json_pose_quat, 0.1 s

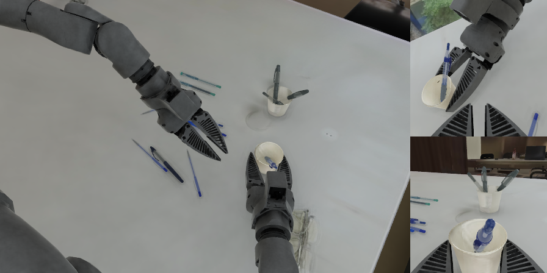R 527 -205 30, 82 48 -31, 50 -87 0, 68. L 440 -117 95, 12 -68 -72, -93 18 -33, 16. Camera 18 -372 825, 49 34 -81, 57 -82 0
{"right": {"position": [0.527, -0.205, 0.030], "rotation": [0.153, -0.780, -0.209, -0.569], "gripper": 0.068}, "left": {"position": [0.440, -0.117, 0.095], "rotation": [0.161, 0.544, -0.752, 0.335], "gripper": 0.016}}

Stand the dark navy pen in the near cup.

{"right": {"gripper": 0.066}, "left": {"position": [0.425, -0.100, 0.091], "rotation": [0.124, 0.563, -0.773, 0.265], "gripper": 0.015}}
